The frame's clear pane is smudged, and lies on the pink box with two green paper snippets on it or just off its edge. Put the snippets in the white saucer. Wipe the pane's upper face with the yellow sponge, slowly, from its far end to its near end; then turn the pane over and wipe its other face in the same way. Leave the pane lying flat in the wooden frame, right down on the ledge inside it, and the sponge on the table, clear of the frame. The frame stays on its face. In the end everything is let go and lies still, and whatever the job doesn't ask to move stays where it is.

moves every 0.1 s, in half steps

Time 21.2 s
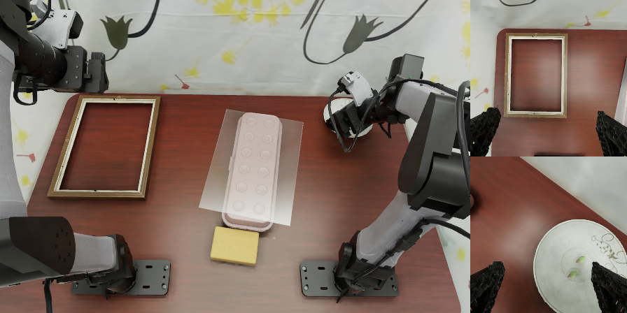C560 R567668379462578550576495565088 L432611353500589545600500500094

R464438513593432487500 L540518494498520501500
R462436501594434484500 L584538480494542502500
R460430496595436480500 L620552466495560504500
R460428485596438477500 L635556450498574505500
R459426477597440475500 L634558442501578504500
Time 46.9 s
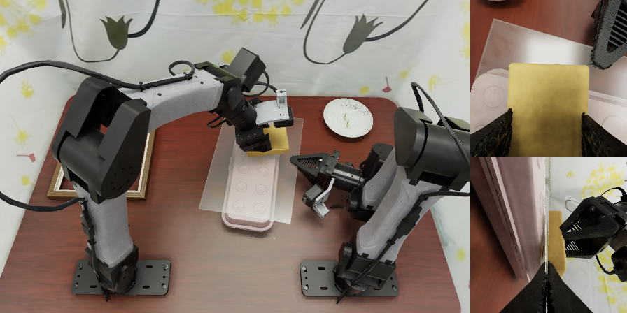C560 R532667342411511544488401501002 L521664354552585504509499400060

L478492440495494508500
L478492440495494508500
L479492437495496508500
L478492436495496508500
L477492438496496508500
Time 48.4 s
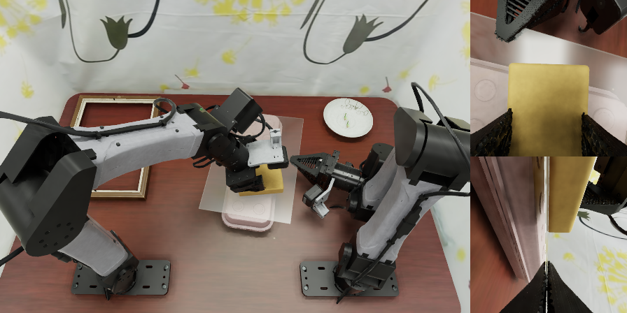C560 R532667342411511544488401501002 L516664329551586502508497400060

L478494451500494506500
L476494451500494506500
L476494453500492504500
L476494453500492504500
L477494455500492504500
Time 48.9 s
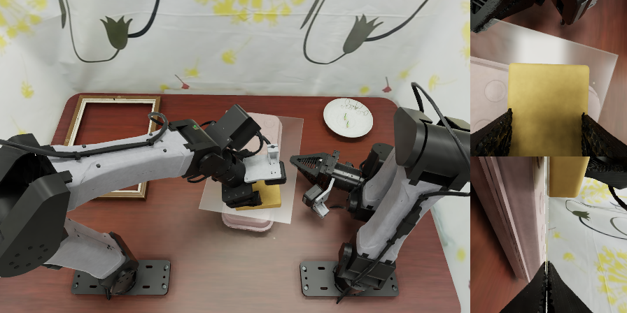C560 R532667342411511544488401501002 L514664320550586501508497400060

L482494468500492504500
L481496473501492504500
L482496475501492504500
L481494473501494504500
L482494475501494504500
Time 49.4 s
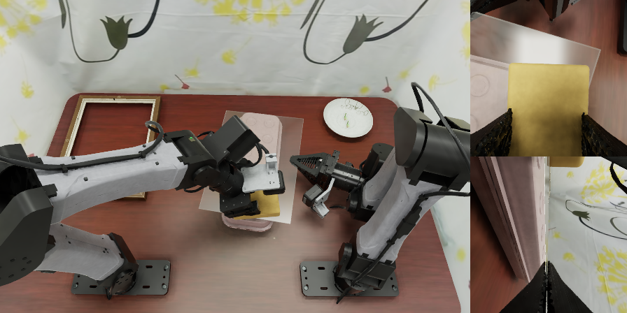C560 R532667342411511544488401501002 L513664316550587502508497400060

L483494477501494504500
L482494475501494504500
L482494475500494504500
L483494478500494504500
L484496485500494504500
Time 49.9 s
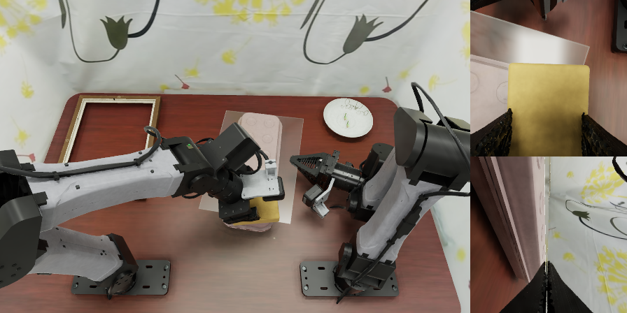C560 R532667342411511544488401501002 L513664313550587502509497400060

L484496487501494504500
L485496488501496504500
L483496489501496504500
L500500500500500500500
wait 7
L500480500
L498460501
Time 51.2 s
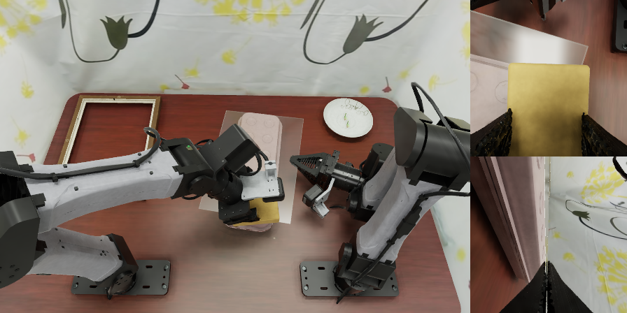C560 R532667342411511544488401501002 L513664312550587502509497400060

L460436502
L423414505
L381418506
L357432506502504495500
R499482498496500501498 L347456495499508498500
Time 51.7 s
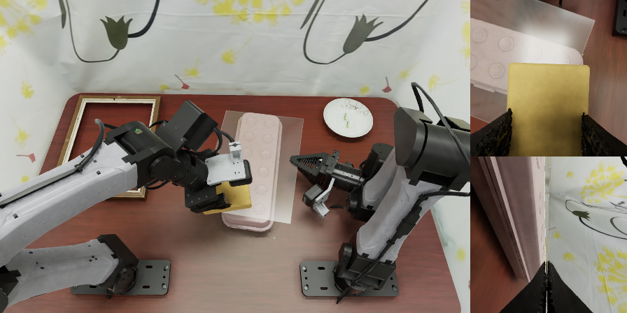C560 R532666342411511544488401501002 L494654317550586507516499401060

R499462498492502501498 L343474479496514501500
R499438496484504504498 L346482469494520502500
R498426494476504505498 L350480464496524500500
R495424491463502509498 L365472488497516499500
R493424492453504511498 L385462517501510497500
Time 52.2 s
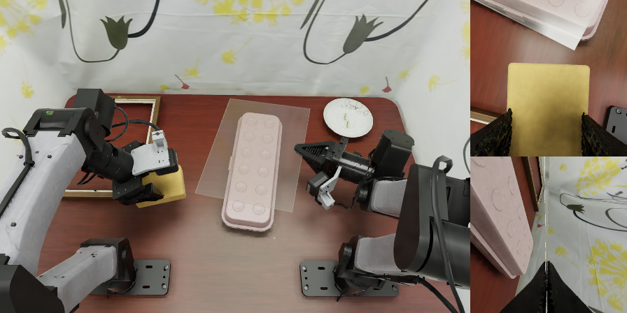C560 R533652343413514547489401510002 L461653321546589509524497403060

R491422486438506517498 L424460564502494499500
R489420481424508520498 L453464598503476503500
R487414477411510524498 L473466623503460508500
R485408471404512529498 L472470645505446513500
R483414466401514532498 L473474629505448513500
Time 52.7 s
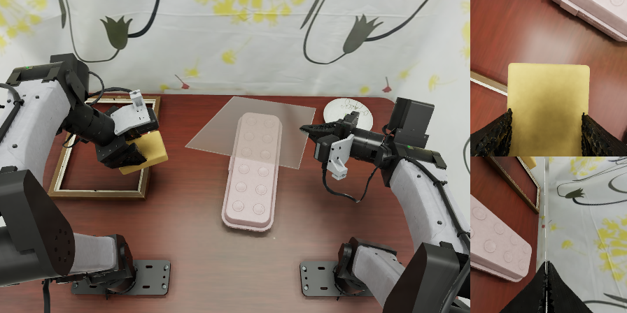C560 R533634344415526547503415553002 L452649341541590514541496409060

R482420462399516533498 L473476606505452513500
R480432463402516534498 L479478565505466509500
R481438465403516538498 L485480540505480507500
R482452468404516540498 L489482523507488506500
R483456470406516541498 L492480518506494504500
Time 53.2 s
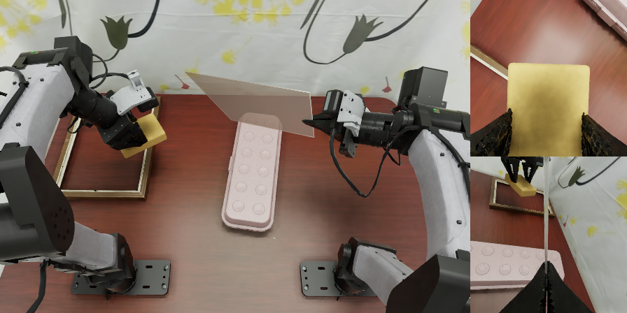C560 R532624342416536540524459588002 L450649350536591519555496416060

R481462471409516542498 L493480515506496504500
R480466473413516543498 L495480515506496504500
R480476475415518542498 L495484510506498504500
R479482478418518543498 L498492505
R480490480419518547498 L499494503
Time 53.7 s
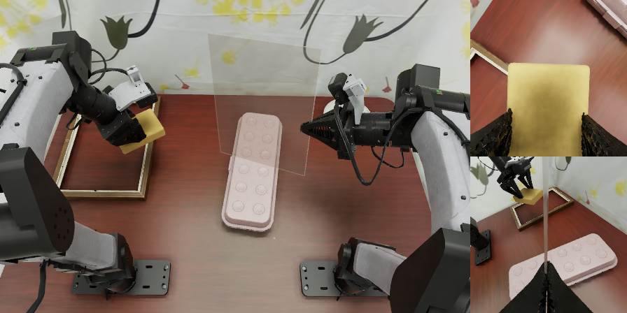C560 R531625339413539531542524588002 L449648352534592522556499417060

R479496482422518548498 L499494503
R479514482421520553498 L501496502
R478530480421520557498
R479550484423522558498 L521500505501504497500
R482560496430524560498 L541502513501508497500
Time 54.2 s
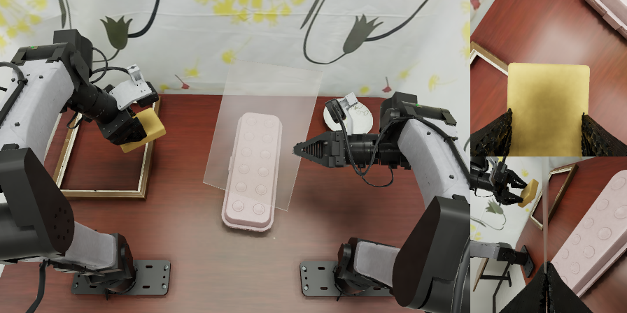C560 R529640334409534522541582540002 L450647352534592522555499417060

R484570504439524559498 L588508531500518496500
R488572513445526559498 L622514549502524493500
R492562520465522549498 L644520562501526491500
R494550525486516542498 L648522565500524489500
R497530533510510533498 L649518569502524489500
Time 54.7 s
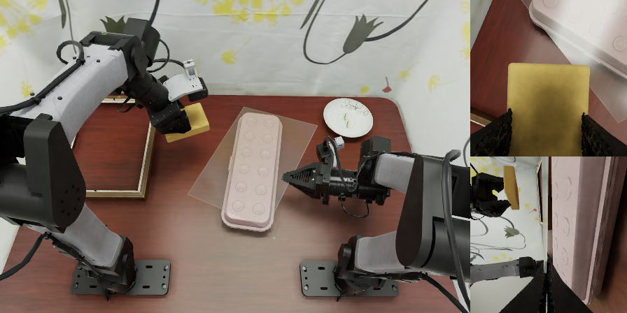C560 R527662332406520526519598495002 L477650360540591513536498407060

R500528530515504522498 L652516570503524486500
R501522521515502512498 L655516567503526486500
R504518518511502507498 L658518563501526485500
R503510509509502501498 L651522557498526484500
R503504508506500500498 L645530551496526484500
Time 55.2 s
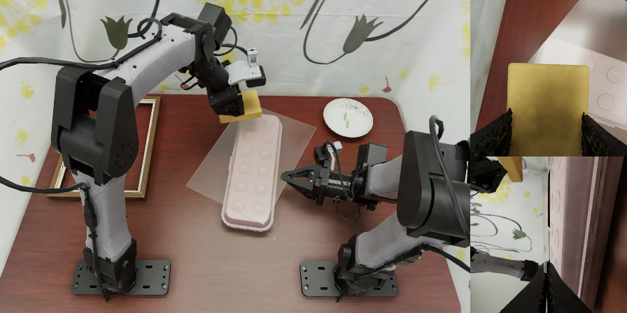C560 R528665335405511529511599499002 L508653374546588508517500401060

R501502504 L596540529493518488500
L550550509492510490500
L514544493492506495500
L507538495493504494500
L504536494492504495500
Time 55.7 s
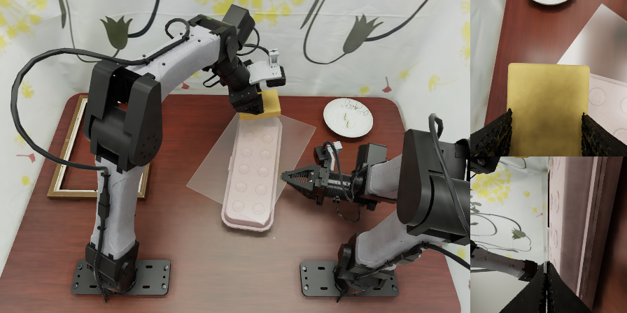C560 R528666335405511529511599500002 L517657377549587506511500401060

L502536493492502495500
L503534490492502495500
L503534490490502497500
L501528491490502497500
L502526493492502496500
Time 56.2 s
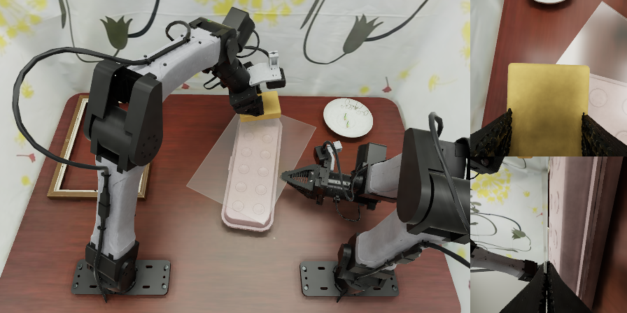C560 R528666335405511529511599500002 L518658376550587505511499401060

L502524493492502496500
L500520494493502498500
L497512499
L496504501
L496498501
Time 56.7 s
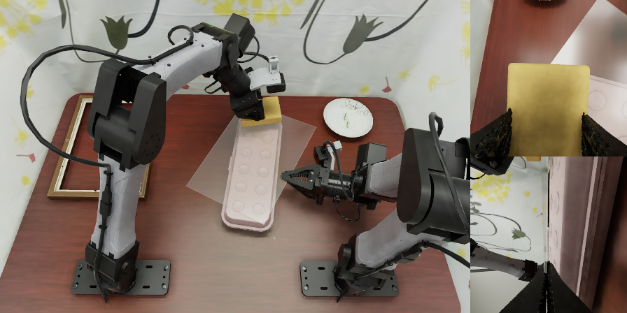C560 R528666335405511529511599500002 L518661375551586501510495401060

L494498502
L494498502
L496498501
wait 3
L499510498
L501524497
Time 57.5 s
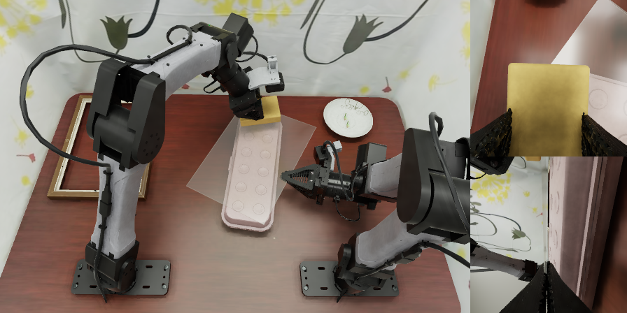C560 R528666335405511529511599500002 L518662375551586501510495401060

L501526497
L503522501
L502512499
L498514494
L491514480
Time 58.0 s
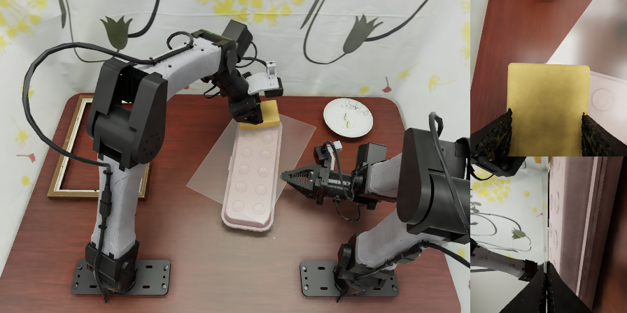C560 R528666335405511529511599500002 L518665375552586501510495401060

L484508469
L477506460
L471506451
L469508445494500507500
L467508444494500507500
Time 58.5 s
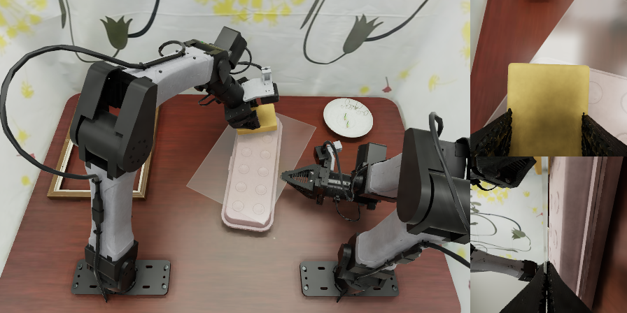C560 R528666335405511529512599500002 L515665371554584505510499401060

L467508444494500507500
L466508442492500507500
L467508444493500509500
L467506444493500509500
L464506443495500508500
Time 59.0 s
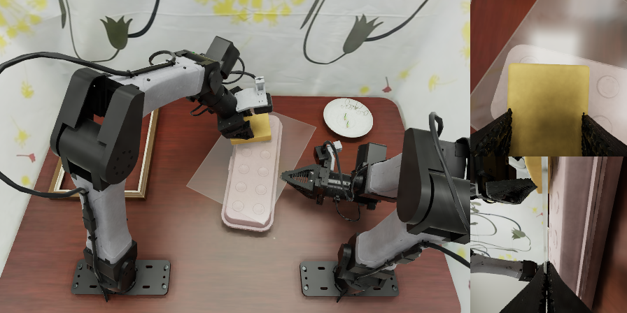C560 R528666335405511529512599500002 L511665364554584504510499400060

L464506443494498507500
L465506445494498507500
L465506447494498507500
L465504447494498507500
L465504447494500507500
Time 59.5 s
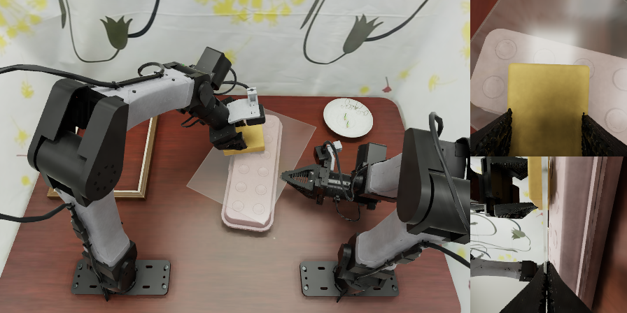C560 R528666335405511529512599500002 L507666356554584504510498400060

L465504447494500507500
L465504447496500506500
L467502446496500506500
L467502446496500506500
L467504446496498506500
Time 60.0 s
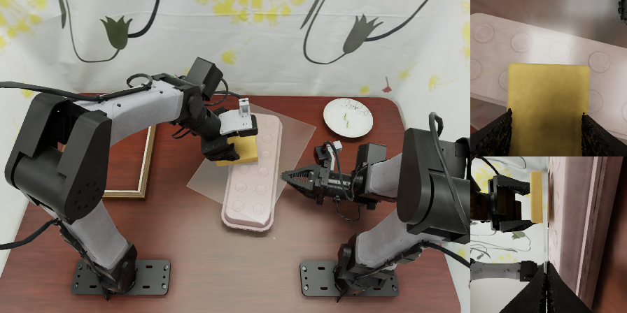C560 R528666335405511529512599500002 L503666349553584504510498400060

L467506446496498506500
L468504448496498506500
L467504450496498506500
L467504452496498506500
L467504452496498506500
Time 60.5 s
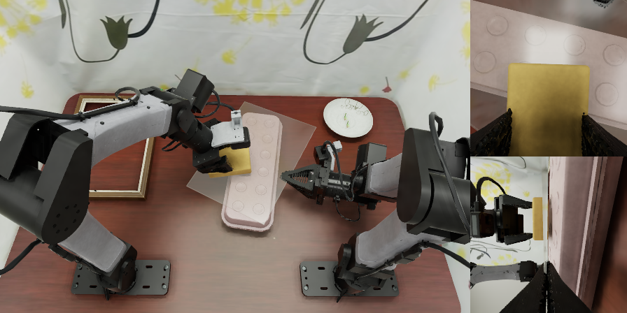C560 R528666335405511529512599500002 L499666342553585503510498401060

L467504452498500505500
L467506450498500505500
L469506450498500505500
L469504450498500505500
L469504450496500506500
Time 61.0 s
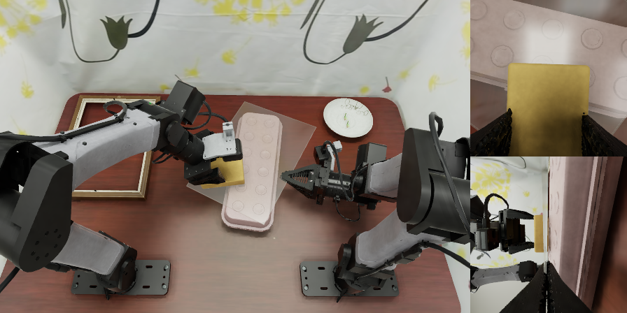C560 R528666335405511529512599500002 L494666335553585504510498400060

L469506450496500506500
L466506449496498506500
L465508445494498507500
L465508447494498507500
L468508448492500507500
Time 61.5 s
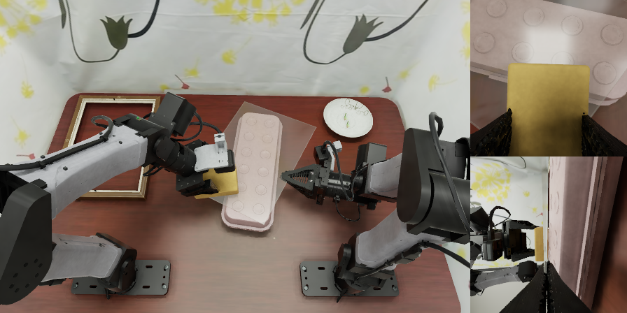C560 R528666335405511529512599500002 L491667329554584505510500400060

L471478462492500507500
L475448473492500507500
L499438503494500507500
L526434531
L543446548
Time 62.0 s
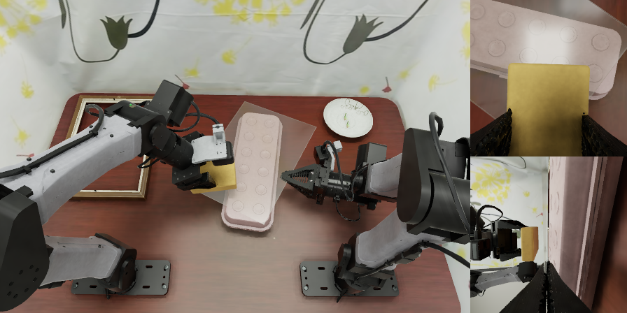C560 R528666335405511529512599500002 L491659331553585504510499400060

L530476529495498504500
L534486530495498504500
L542486538497496503500
L559482557
L550484548
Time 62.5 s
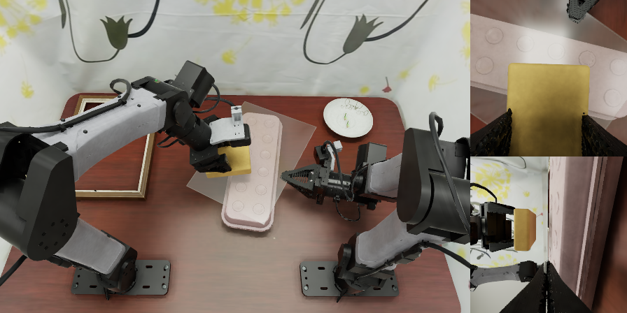C560 R528666335405511529512599500002 L499658339552585500508495400060

L550486550503494503500
L555486556503494503500
L567484571505496502500
L554488559507496502500
L551488556505494502500
